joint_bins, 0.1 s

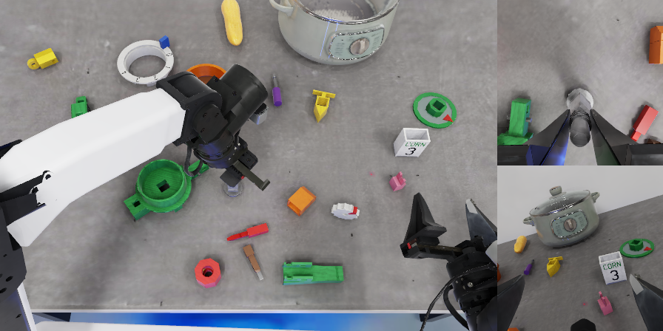R joints 1 0 6 -12 -5 20, 236 -281 164, 98 9 -15, 4 -94 -34, 88. L joints -42 109 89 -54 -1 0, 319 27 90, 18 -16 -97, -66 -75 0, 17. Camera 4 -1 706, 46 0 -89, 3 -100 2

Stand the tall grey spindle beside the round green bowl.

128 128 128 128 128 128 255 128 129 127 130 128 129 0
